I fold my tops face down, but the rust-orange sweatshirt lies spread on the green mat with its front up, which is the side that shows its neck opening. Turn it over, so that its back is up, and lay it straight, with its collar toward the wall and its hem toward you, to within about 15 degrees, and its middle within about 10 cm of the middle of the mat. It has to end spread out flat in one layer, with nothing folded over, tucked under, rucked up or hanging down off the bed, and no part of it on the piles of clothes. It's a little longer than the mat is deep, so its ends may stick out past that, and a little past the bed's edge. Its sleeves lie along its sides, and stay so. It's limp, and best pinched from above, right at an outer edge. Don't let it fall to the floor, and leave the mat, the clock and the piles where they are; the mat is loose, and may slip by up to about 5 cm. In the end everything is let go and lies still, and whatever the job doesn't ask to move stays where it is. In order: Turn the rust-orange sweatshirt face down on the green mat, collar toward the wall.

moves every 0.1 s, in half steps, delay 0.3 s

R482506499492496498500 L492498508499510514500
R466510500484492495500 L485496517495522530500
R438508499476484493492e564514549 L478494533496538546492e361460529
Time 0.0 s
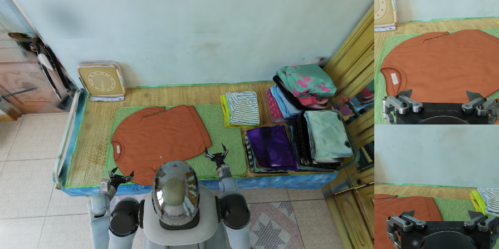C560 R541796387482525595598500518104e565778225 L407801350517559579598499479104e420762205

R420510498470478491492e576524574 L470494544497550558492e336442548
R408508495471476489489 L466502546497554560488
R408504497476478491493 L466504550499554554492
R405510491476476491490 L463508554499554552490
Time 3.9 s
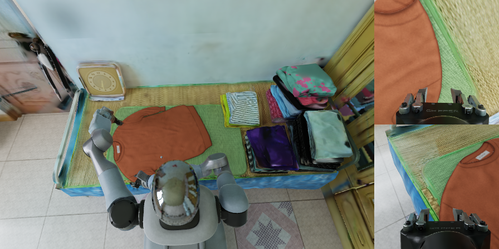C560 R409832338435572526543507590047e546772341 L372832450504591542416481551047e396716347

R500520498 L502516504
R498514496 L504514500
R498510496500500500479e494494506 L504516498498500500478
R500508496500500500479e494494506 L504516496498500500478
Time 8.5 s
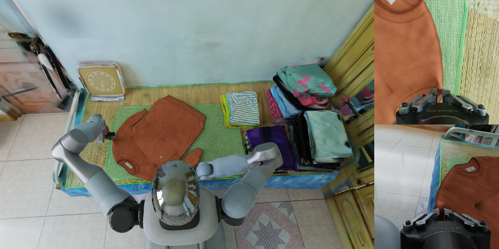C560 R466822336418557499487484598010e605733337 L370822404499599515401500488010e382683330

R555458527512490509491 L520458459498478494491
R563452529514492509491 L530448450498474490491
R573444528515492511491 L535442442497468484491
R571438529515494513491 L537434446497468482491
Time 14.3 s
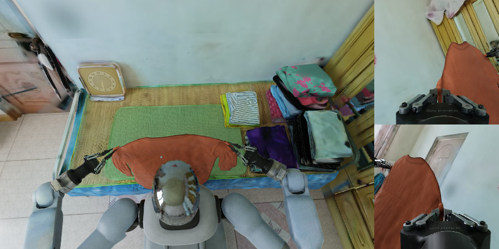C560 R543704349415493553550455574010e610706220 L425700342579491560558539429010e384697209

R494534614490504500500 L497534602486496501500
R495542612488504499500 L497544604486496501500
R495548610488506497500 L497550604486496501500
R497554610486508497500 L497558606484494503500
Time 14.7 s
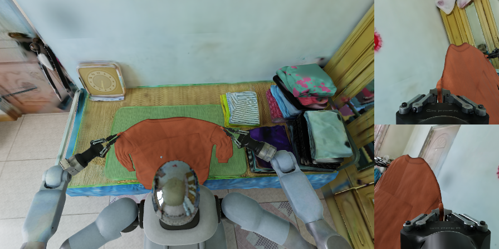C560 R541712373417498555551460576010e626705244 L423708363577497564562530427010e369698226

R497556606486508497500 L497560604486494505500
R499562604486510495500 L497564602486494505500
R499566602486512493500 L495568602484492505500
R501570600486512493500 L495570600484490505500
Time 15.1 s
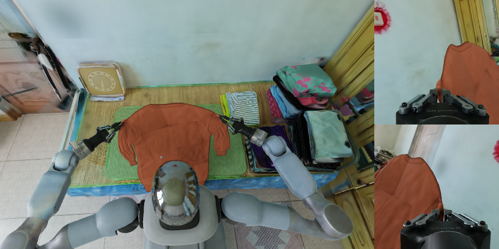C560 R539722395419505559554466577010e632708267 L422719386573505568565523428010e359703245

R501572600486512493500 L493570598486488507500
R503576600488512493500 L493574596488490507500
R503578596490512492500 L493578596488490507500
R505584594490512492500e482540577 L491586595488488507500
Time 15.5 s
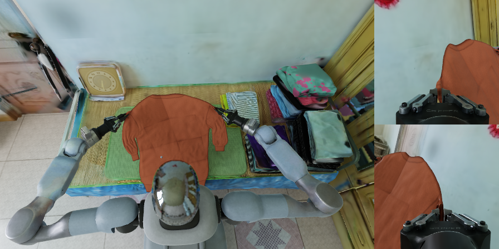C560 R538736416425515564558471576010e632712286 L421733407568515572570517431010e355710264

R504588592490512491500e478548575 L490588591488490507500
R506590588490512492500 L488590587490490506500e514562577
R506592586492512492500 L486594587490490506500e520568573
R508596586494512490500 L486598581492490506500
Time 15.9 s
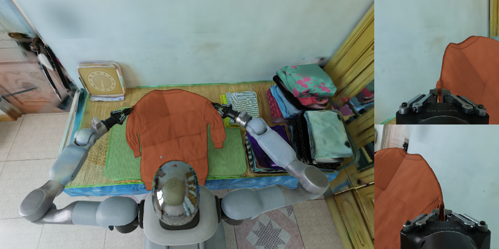C560 R536752435430524568562472573010e629718304 L421749426562524575574514434010e355718282

R508600582494512490500 L484600581492490508500
R510600578494512490500 L486602577492490508500
R510604576493510488500 L486606575492490510500
R510606574495510486500e447552557 L486606573495490512500
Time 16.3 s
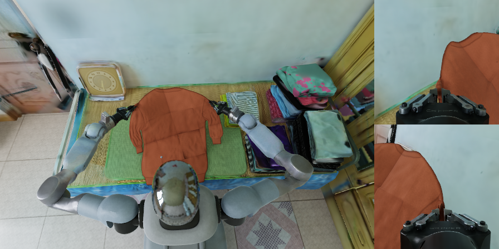C560 R535770451437530571565472570010e621726318 L419768443555531577578514439010e360729297

R512606574497512486500e442556551 L487610571495490512500e551560562
R513608569495514488500 L489614567495490512500e557562559
R513608569495514488500 L491616563494488510500
R511608566497512488500 L491616559495488512500
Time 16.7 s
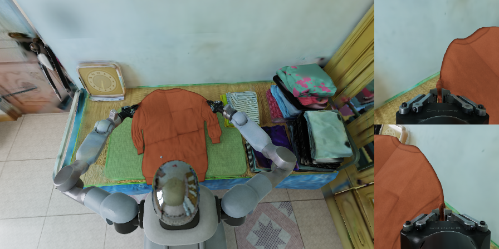C560 R534791466444538574567468567010e610735331 L418788459547537580580518444010e368738311

R513614561497514486500 L491616559495488512500
R515606551495514486500 L490606551495490512500
R512594543497512488500 L486594545497490512500
R512578537498510490500e421542524 L488578537498490510500e574534542
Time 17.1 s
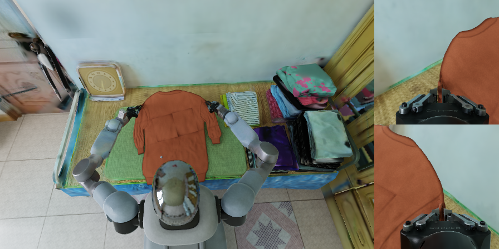C560 R534811480454543578570463562010e595744341 L417810471538543582583522450010e381748323

R513574529498510490500e421538520 L487576529496492510500e574530538
R515556525498510494500 L489568517496492508500
R515546521500508494500 L487562511494494508500
R517532515500506494500 L488546505496496506500
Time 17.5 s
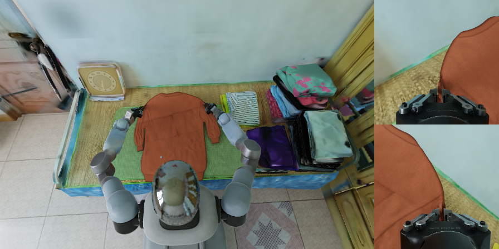C560 R533828487462547579571460558010e579751348 L417825480530545584585527455010e396754334

R520526509498504496500 L488536503496496504500
R518512505500504498521 L490524498496498504521
R520504505500504498521 L490516494498500504521
R510504500498502498516 L494508494500500502516
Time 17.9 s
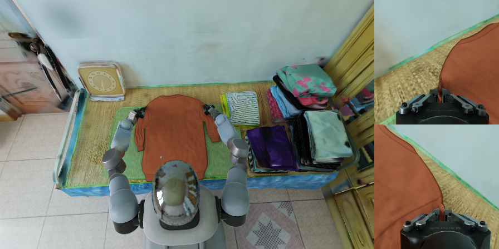C560 R533835490464548580571458557010e568754350 L416832483526547584586529457010e406756339

R500502498500500500505 L502506496500502502505
R496500498 L506506496
L506504496
R500504498 L506502498
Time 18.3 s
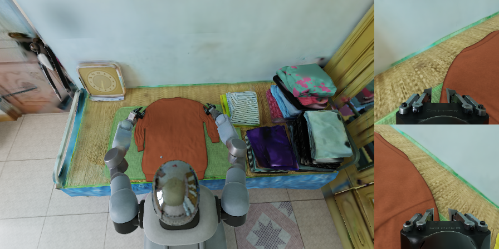C560 R535835491467548581572457555030e567755351 L414834483525548584586530458030e408756340

L502504498
hold
hold
hold
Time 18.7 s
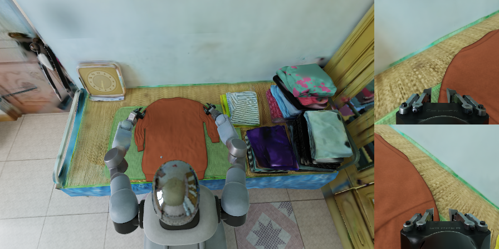C560 R535835491467548581572457555030e567755351 L415834482525548584585530457030e408756340

hold
R511462481500500500511 L493462482500500500510
R511458479500500500511 L491458478500500500510
R508430468500496500507 L488428467502502498507
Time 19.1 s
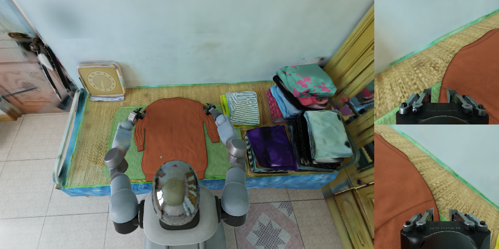C560 R535835491467548581572457555030e571754349 L415834482525548584585530457030e404756338

R491414448500496502513 L502416450500502498513
R513392439502498502511 L489396436502502498512
R504400428502496502519 L494402428502502498519
R496398426502494504513 L498406424502504498513
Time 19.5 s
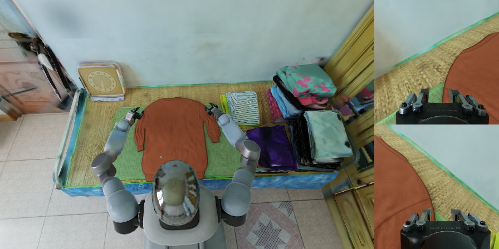C560 R542824484469549581572457554043e588749343 L410822475524549584586530458043e389753327

R504402424502496502519e579468432 L498406424502504498519e436474417
R510400427502498502513e571470430 L490406424502502500513e444472419
R498440454502498502508 L498442456502500500508
R489476485 L505478486
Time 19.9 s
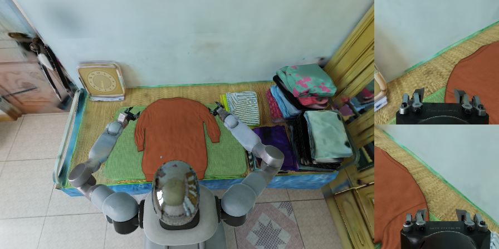C560 R547805469468549581572457555064e607741332 L407804460525549584585530457064e372746312

R490498496 L510500498
hold
hold
hold
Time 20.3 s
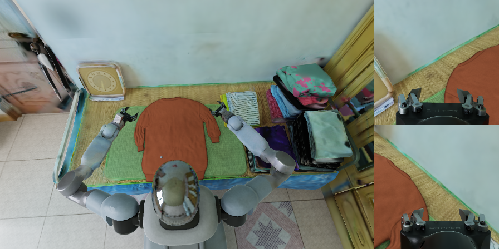C560 R547798464467548581572457555071e614738325 L407797454525548584585530457071e367744304

hold
hold
hold
hold
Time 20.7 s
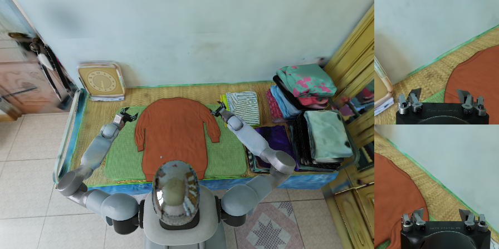C560 R547798463467549581572457555071e614738325 L407797454525548584585530457071e367744304

hold
hold
hold
hold
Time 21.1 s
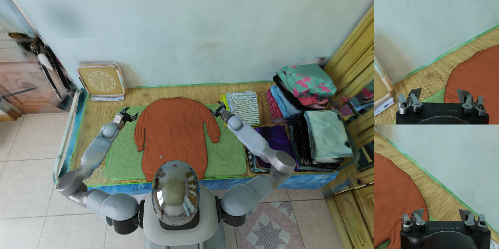C560 R547798464467548581572457555071e614738325 L407797454525548584585530458071e367744304

hold
hold
hold
hold
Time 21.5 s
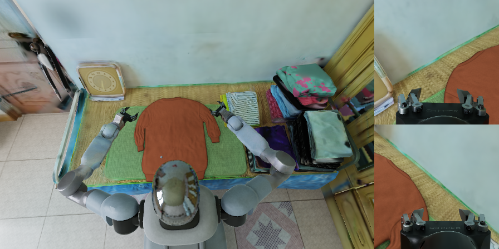C560 R547798464467548581572457555071e614738325 L407797454525548584585530458071e367744304

done
